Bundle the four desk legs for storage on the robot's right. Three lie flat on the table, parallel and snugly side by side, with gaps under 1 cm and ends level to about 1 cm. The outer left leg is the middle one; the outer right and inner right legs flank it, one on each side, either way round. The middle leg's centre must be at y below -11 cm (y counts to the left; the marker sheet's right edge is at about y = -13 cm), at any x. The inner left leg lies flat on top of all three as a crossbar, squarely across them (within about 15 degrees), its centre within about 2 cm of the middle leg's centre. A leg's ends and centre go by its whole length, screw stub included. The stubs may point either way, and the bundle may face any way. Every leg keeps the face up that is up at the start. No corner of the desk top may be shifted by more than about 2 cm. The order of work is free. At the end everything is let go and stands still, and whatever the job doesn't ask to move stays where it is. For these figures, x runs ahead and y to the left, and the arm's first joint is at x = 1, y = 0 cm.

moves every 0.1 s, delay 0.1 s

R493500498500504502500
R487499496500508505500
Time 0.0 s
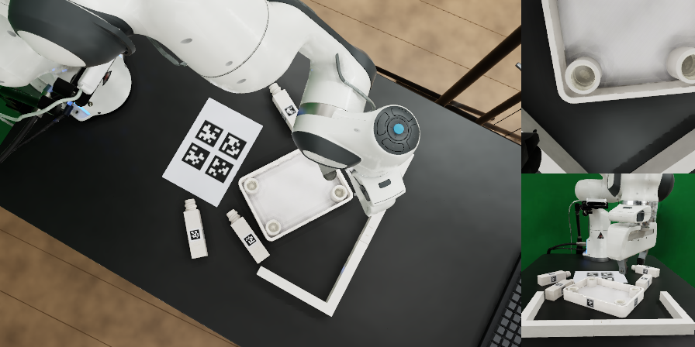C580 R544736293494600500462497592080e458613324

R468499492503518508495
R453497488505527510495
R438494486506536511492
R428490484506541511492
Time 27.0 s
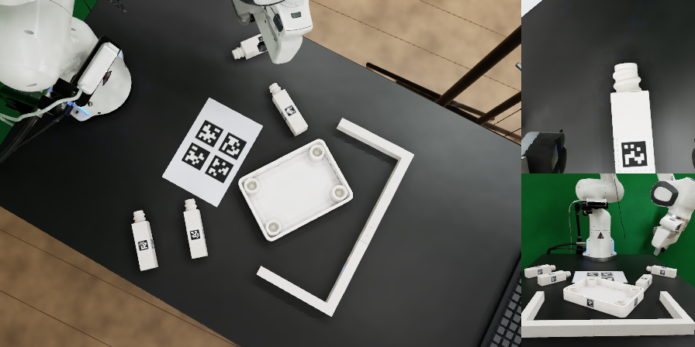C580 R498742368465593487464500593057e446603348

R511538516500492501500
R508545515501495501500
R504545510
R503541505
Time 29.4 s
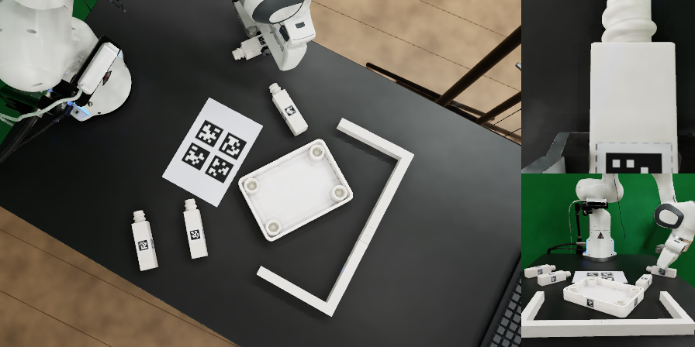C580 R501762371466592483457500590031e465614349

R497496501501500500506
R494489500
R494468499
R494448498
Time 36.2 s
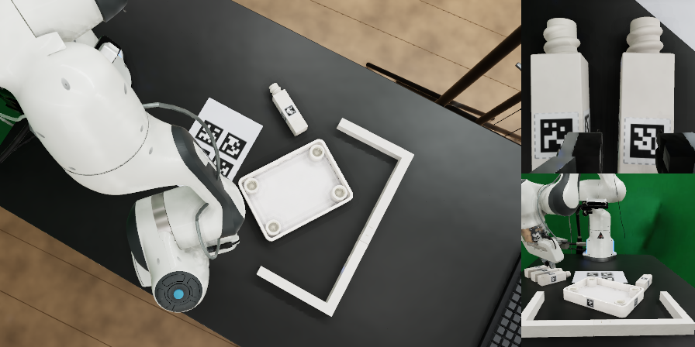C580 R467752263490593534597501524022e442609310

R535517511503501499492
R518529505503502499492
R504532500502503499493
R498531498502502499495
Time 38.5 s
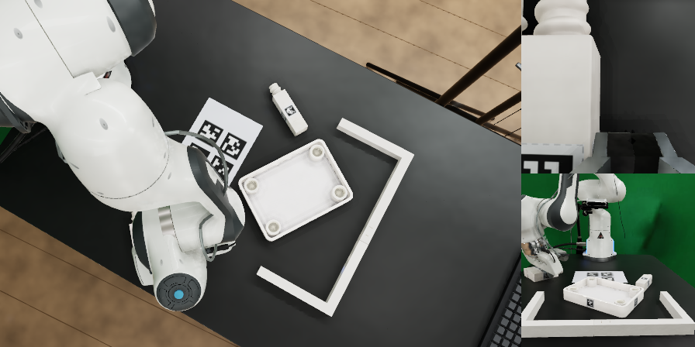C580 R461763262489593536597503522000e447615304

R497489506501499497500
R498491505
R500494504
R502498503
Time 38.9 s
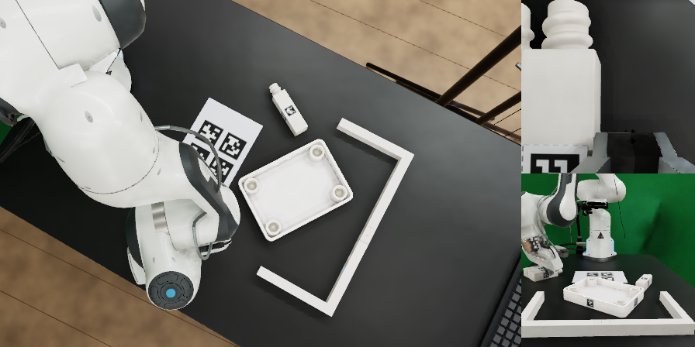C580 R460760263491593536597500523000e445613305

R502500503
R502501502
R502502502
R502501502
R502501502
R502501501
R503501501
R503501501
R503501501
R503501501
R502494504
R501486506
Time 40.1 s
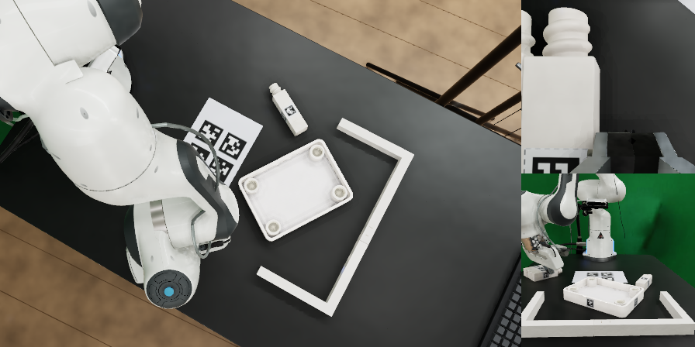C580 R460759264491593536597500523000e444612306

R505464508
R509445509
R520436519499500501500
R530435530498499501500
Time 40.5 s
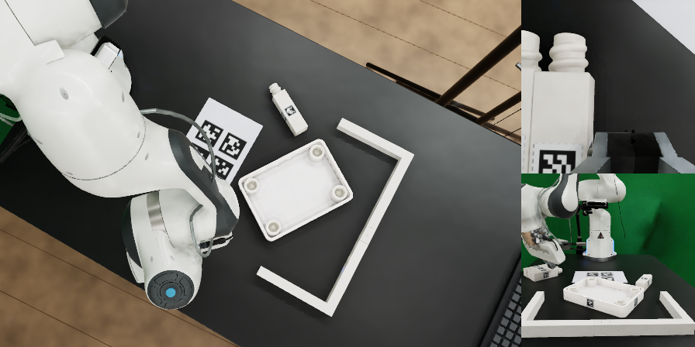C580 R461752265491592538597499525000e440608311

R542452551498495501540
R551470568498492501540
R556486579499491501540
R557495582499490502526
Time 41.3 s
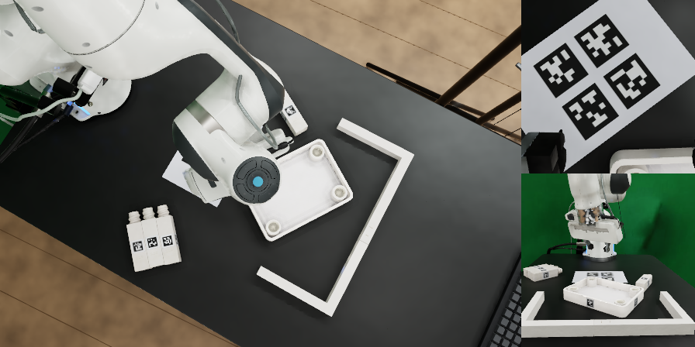C580 R489735304483592534590500544057e432599332

R559499572500493499500
R559500567500492499500
R553513550501496500500
R548527535
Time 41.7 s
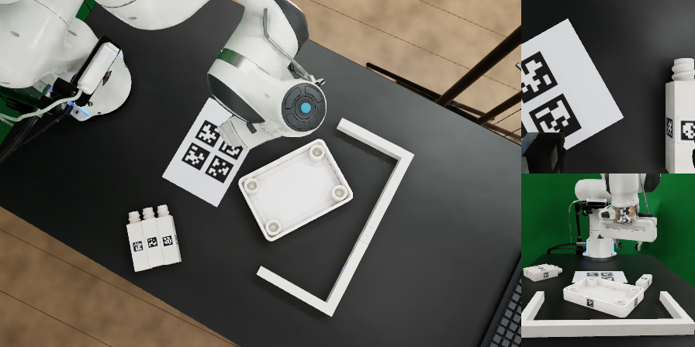C580 R503733326480593530584500554057e436599337

R538534518502502501500
R530536507502504501500
R522528503502504501500
R517519503502504501500
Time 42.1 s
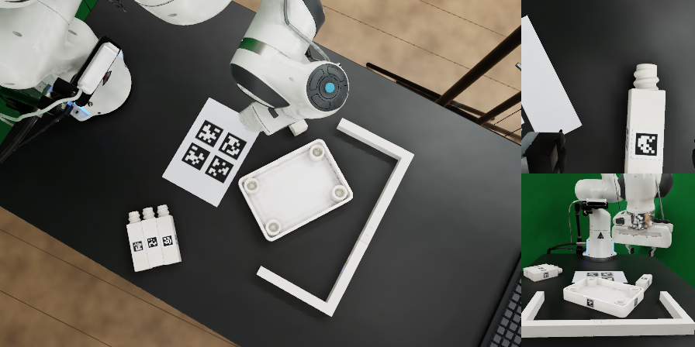C580 R510739331480593530583500556057e443602336

R514511504502504501500
R512507504501503500500
R511505504501503500500
R510506504501503500500
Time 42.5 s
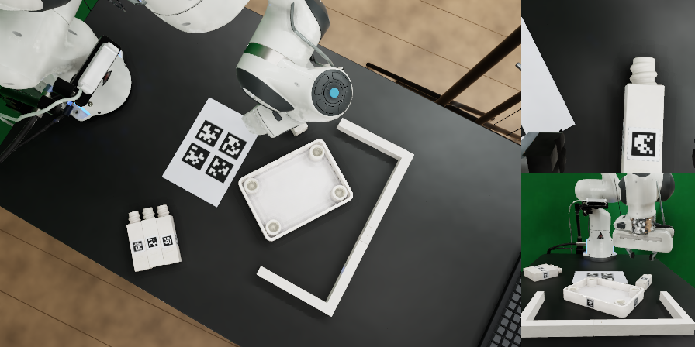C580 R512741331479593530583501556057e447603335

R510506504501503500500
R510506504501503500500
R510506504501503500500
R510506504501503500500
R509506504501503500500
R507506504
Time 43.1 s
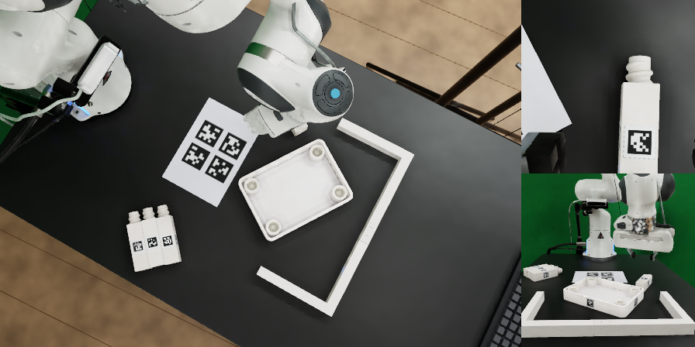C580 R513741332480593531584500555057e447604335

R504505503
R503503501
R502502501
hold
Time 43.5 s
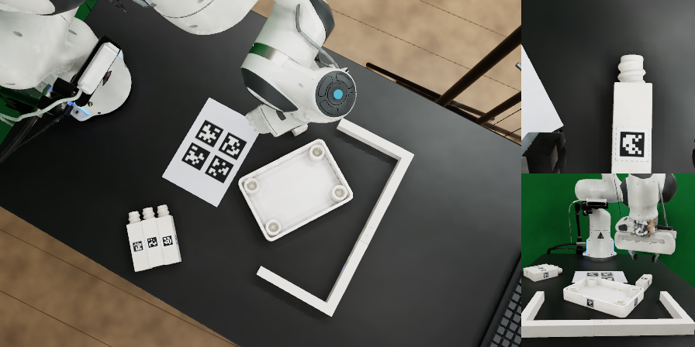C580 R514742332480593532584500554057e449605334

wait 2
R503508499
R506515499500501501500
R508526498500502501500
R510535498
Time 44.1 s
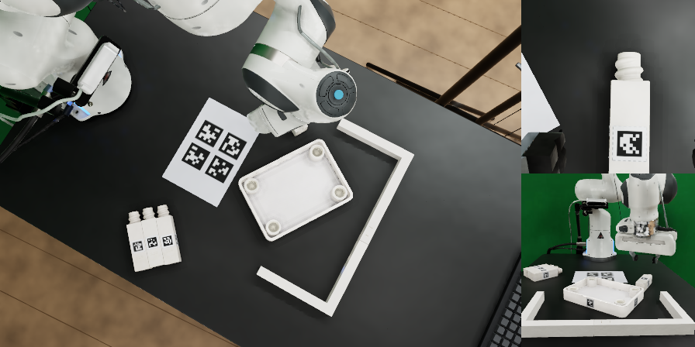C580 R515744332480593532585500553057e451606334

R508543498
R505546498
R503541499
R502533499
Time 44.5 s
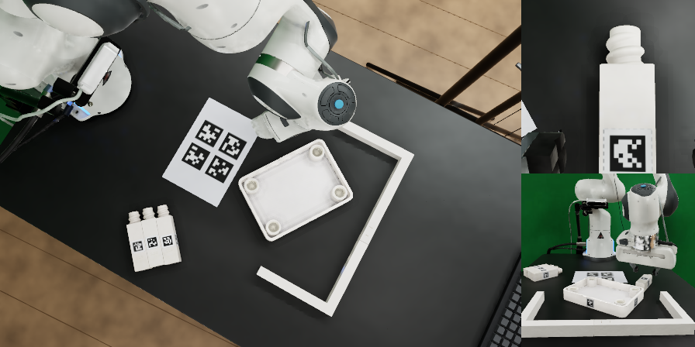C580 R517755332480593531586501551057e459611331

R502522500
R502512500
R502505500
R501501500
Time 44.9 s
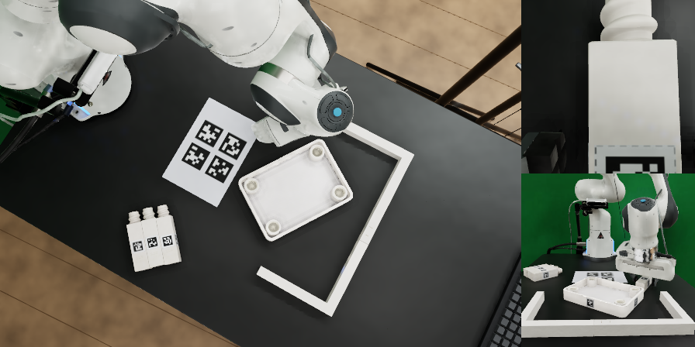C580 R517763332479593532586502550057e465617329

R501500500501498498495
R500499500501498498495
R499499501501498499492
R499499501501497499492
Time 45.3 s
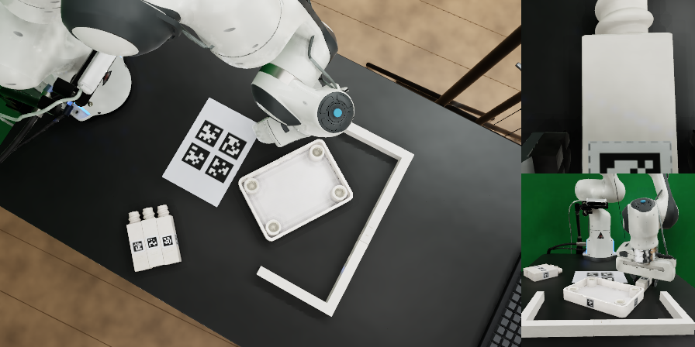C580 R517763332480593532587502550052e466617329

R499499501501497499492
R499499501501497499492
R498499500501497499492
R498499500501498499492
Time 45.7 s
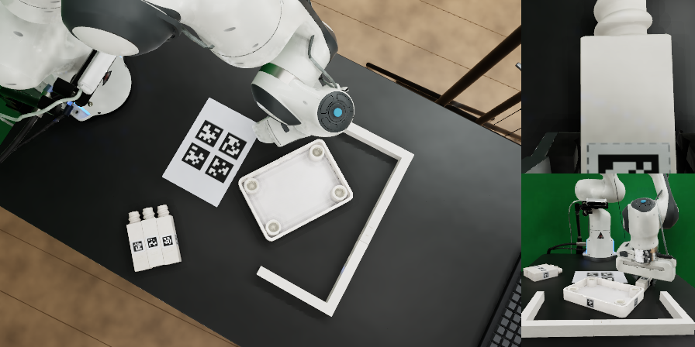C580 R517763332480593532586501550040e466617329

R498499500501498499492
R498499500501498499492
R498499500501498499492
R498499500501499499492
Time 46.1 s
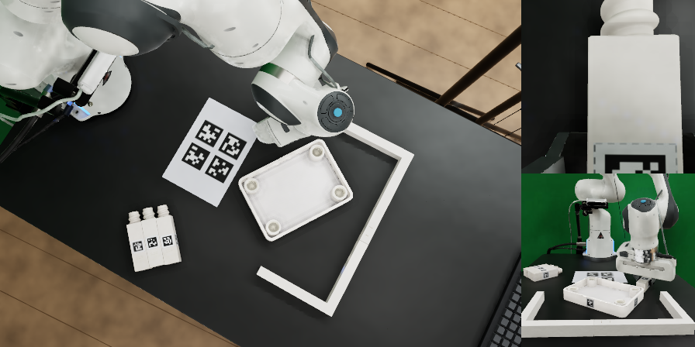C580 R517763332480593532586501551031e466617329

R498500500501499499495
R498500500501499499495
R495492500501499499506
R492484501
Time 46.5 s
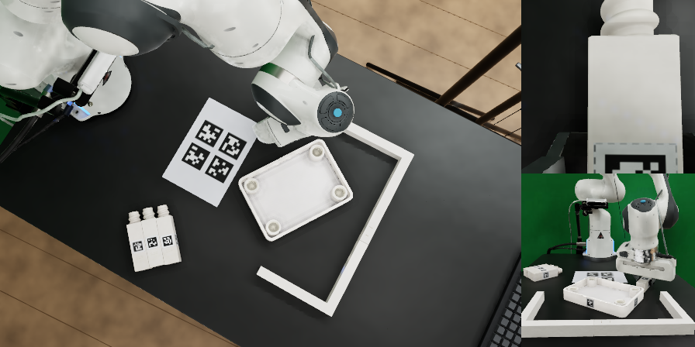C580 R517763332480593532586501551031e465617329

R492462500
R491439499
R482426490
R472420481
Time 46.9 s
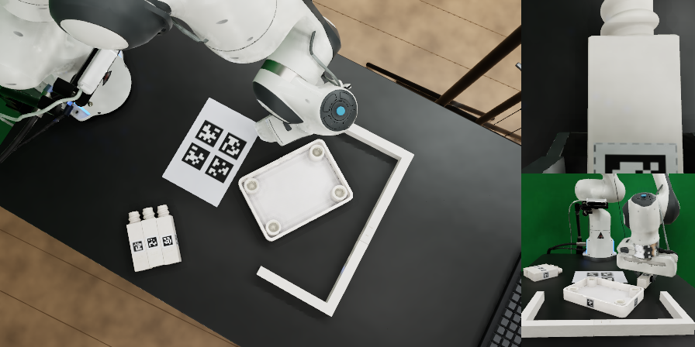C580 R519757332481592533586500551031e461614330

R456434469499487500500
R443451461498474500500
R429469450498465501500
R421482443499463501500
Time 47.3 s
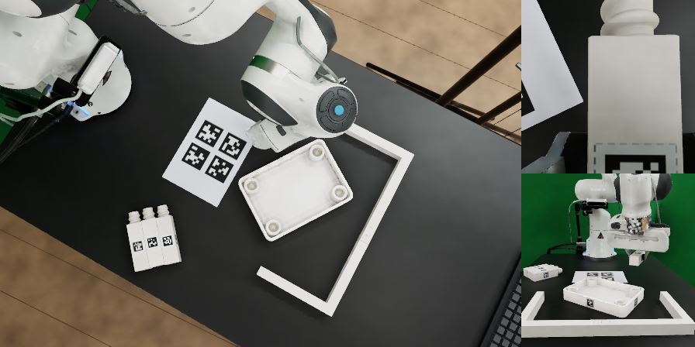C580 R511739323477593530578499562031e446604333

R416487439500463501500
R414488437500463501500
R414486438500462501500
R415485440500462500500
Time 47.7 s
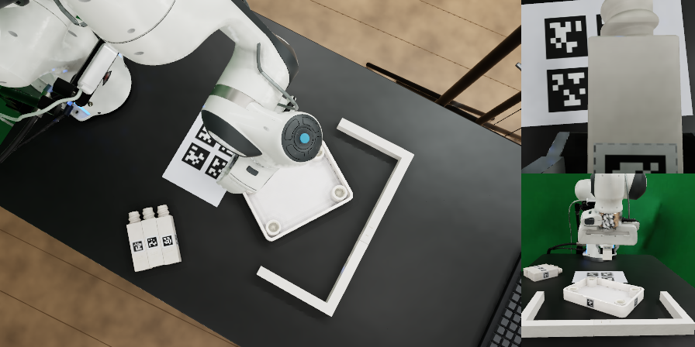C580 R490737303467593519550500587031e437600332

R416484441500462500500
R418484442499462499500
R423485446499465498500
R428487451500467498500
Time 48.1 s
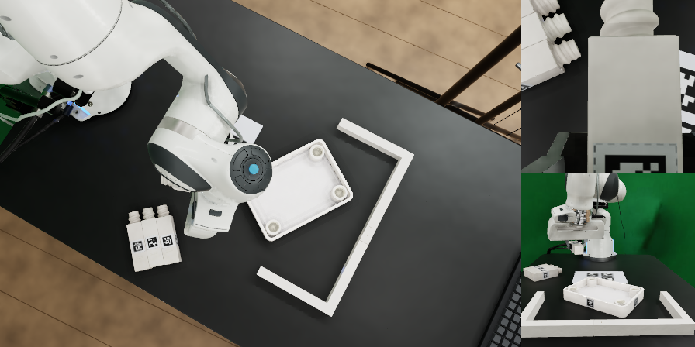C580 R467735282461592506514500599031e427598331

R440490460500469498500
R451493467500470499500
R465505473499478499500
R474515476499486500500
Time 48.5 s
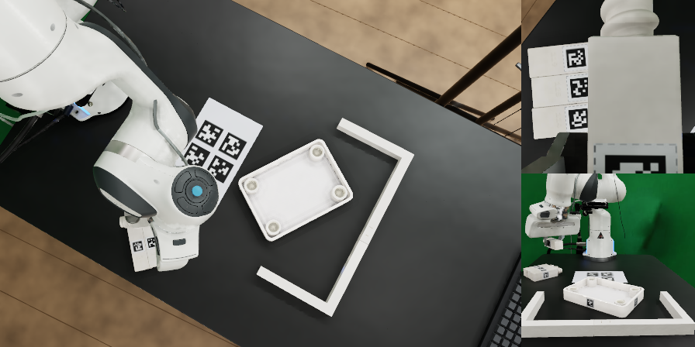C580 R450734267463593495485499599031e421597330

R484519483499493500500
R490522488500495501500
R494517491501496502500
R496510493500497502500
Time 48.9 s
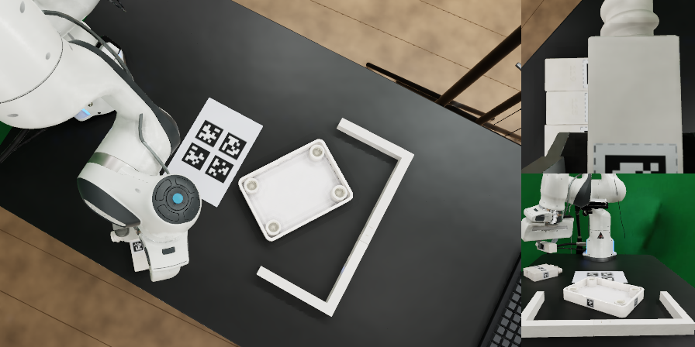C580 R447738263465593492478500598031e422598326

R496504493500497502500
R496500495499497501500
R496499496
R496498497
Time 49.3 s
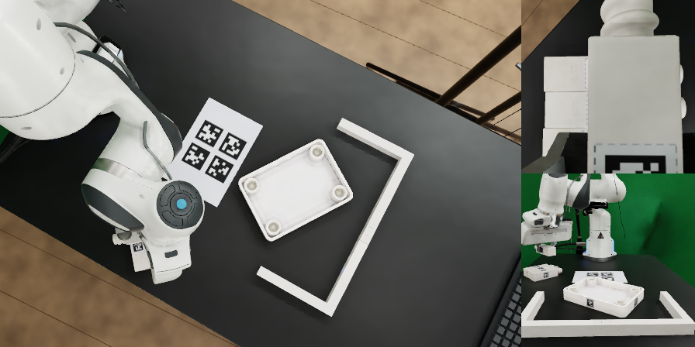C580 R447740262464593493478499598031e425599324

R495498497
R495498497
R495498497
R495499497
R496499498
R497499499
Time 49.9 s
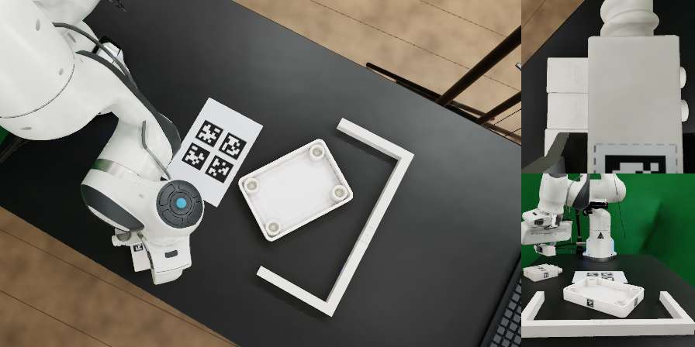C580 R446740262464593492476500597031e425599324

R498499500
R498499500
hold
hold
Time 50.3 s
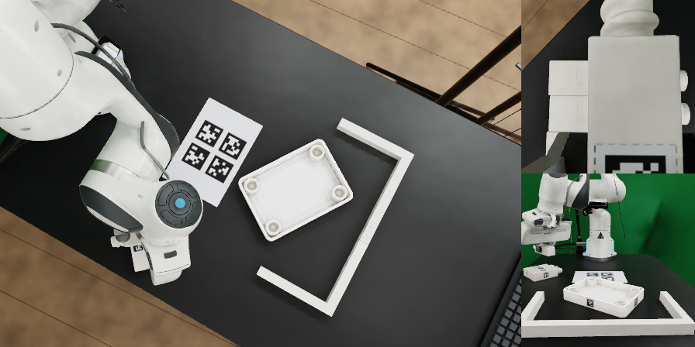C580 R446740261463593491476500597031e425599324

hold
hold
R501499502
R501499502
hold
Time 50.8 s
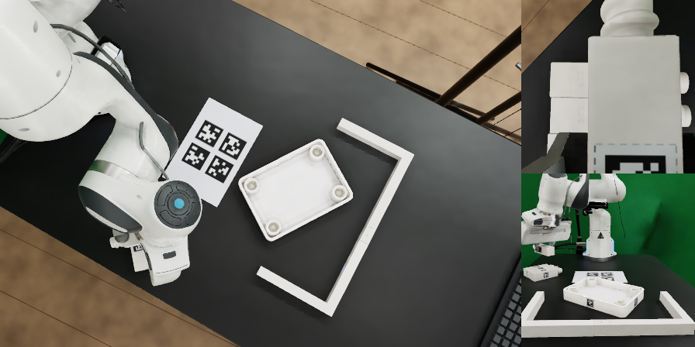C580 R446740261463593491476500597031e425599323

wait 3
R499509501
R500518500
R500531500
R500543499
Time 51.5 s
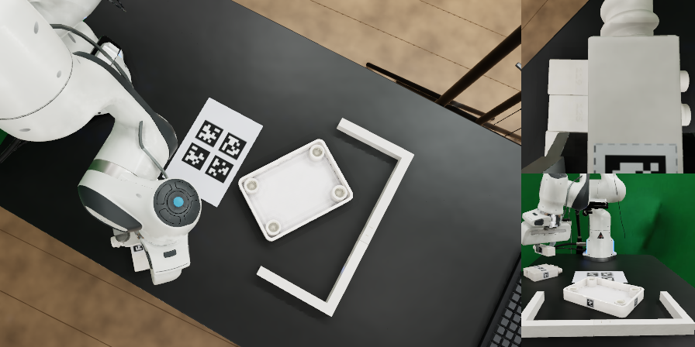C580 R446741262464593490475500597031e425599322

R499545498
R499542497
R499532493
R500523490
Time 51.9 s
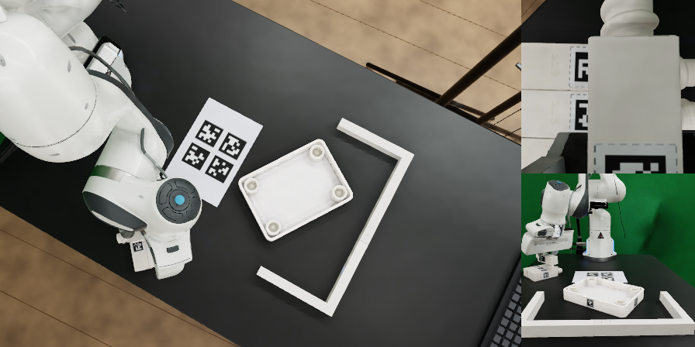C580 R446751264465593491474499597031e431603316

R500516490
R499511491
R499509492499502501519
R499507493499502501519
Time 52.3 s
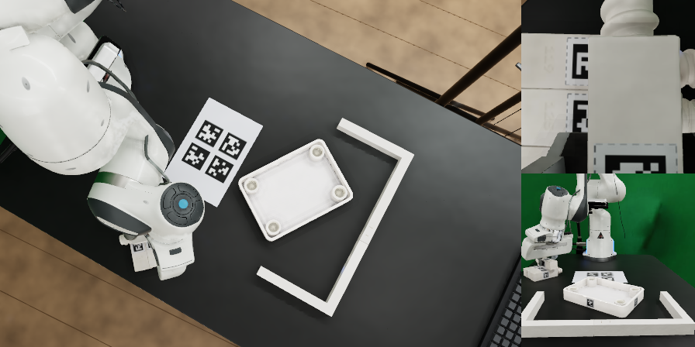C580 R446754263465593492474499597035e435605313

R499507493499502501511
R499507493
R499507494
R498507494
R500501497499502502529
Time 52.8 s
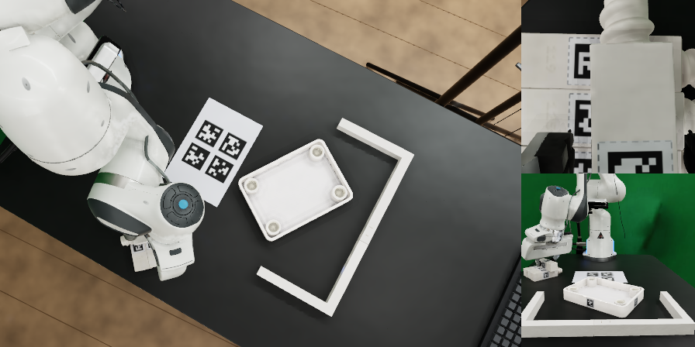C580 R446754263465593492475499597049e435605313

R501494500499502502529
R509476502499502502516
R516458504
R521447503
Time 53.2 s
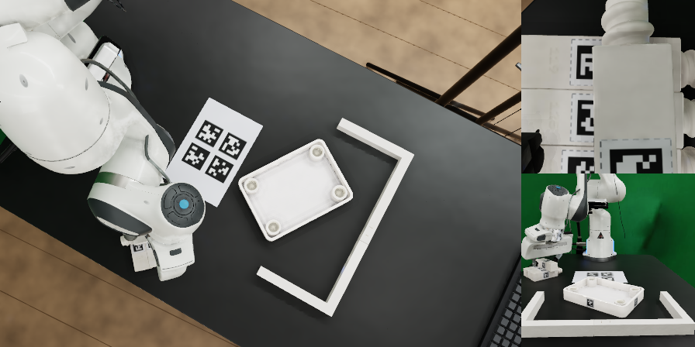C580 R447752263464593491475499597078e433604314

R524443504
R518454505
R513468506
R507484507
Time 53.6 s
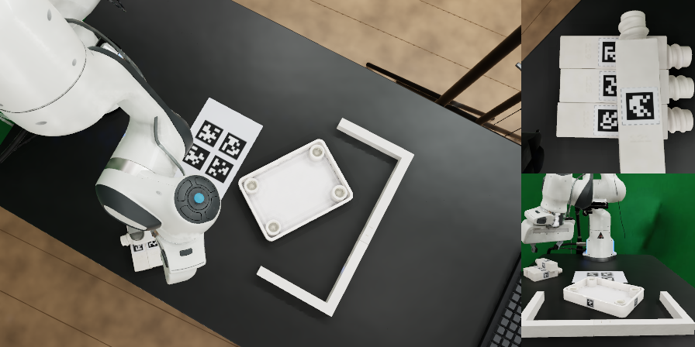C580 R453737262463592489476502597078e426599325

R503495507
R502501506503500500500
R503502506503500500500
R503502505
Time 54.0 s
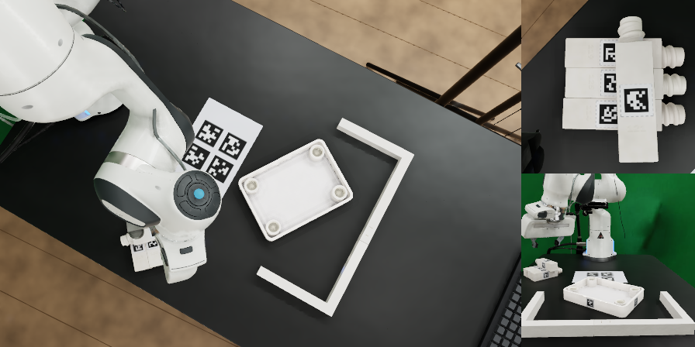C580 R453734262464592489475502597078e423598328

R503502504
R504502504
R504501504
R504501504
R504501504
R504501504
R504501504
R503501503
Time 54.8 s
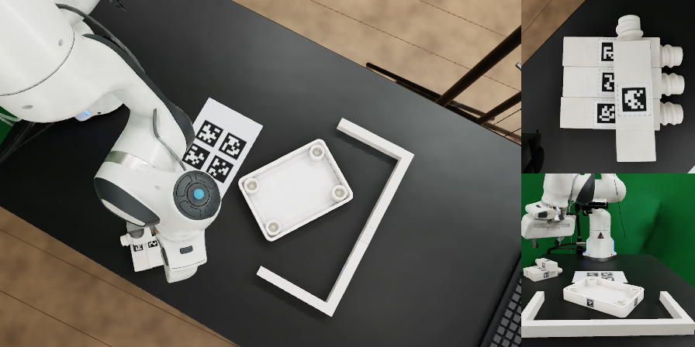C580 R454734263464593490475501597078e423598328

R501501502
hold
hold
R499501498
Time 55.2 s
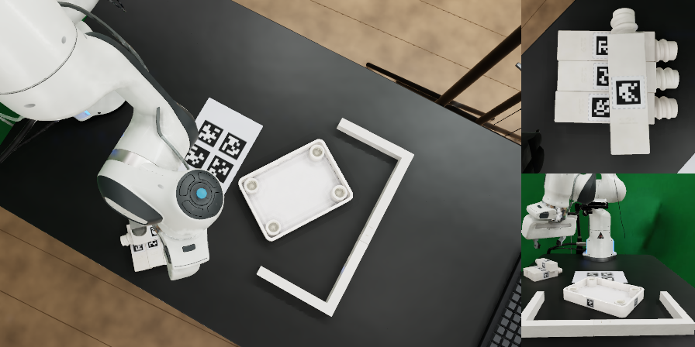C580 R454734264464593491475500597078e423598328

R499501498
hold
hold
hold
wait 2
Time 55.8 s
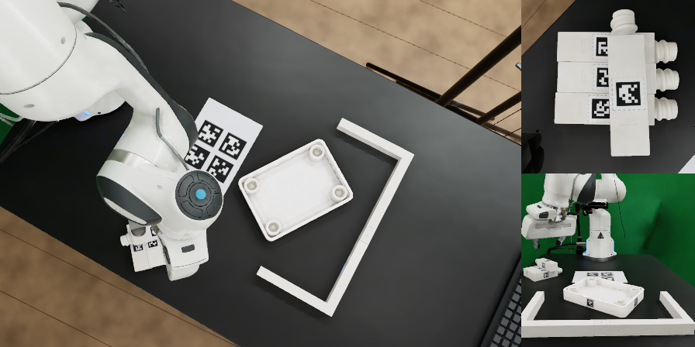C580 R454734264464593491475500597078e423598328

hold
hold
hold
hold
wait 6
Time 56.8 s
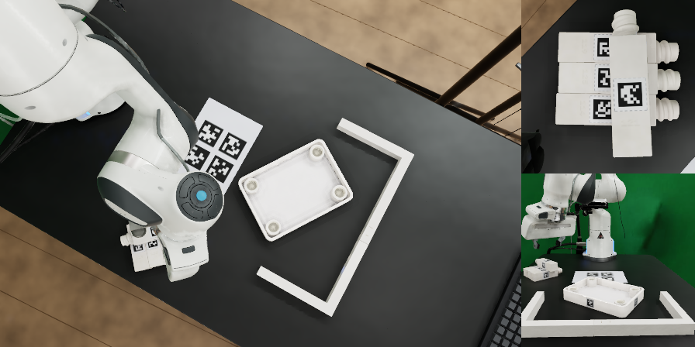C580 R454734263464593491475500597078e424598328

done
